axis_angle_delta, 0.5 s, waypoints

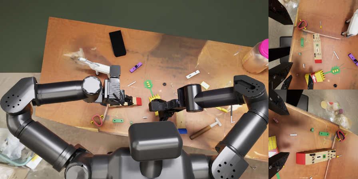R 279 -47 71, -3 50 -86, 100 7 0, 103. L 300 130 243, 0 1 -100, 0 -100 -1, 103. Camera 13 58 1315, 32 -1 -95, -1 -100 1

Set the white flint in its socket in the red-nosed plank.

right position: 0.2 2.5 -4.8; rotation: -0.23 -0.14 0.96 0.4; gripper: 3.2
left position: 0.0 0.0 0.0; rotation: -0.28 -0.06 -0.96 0.1
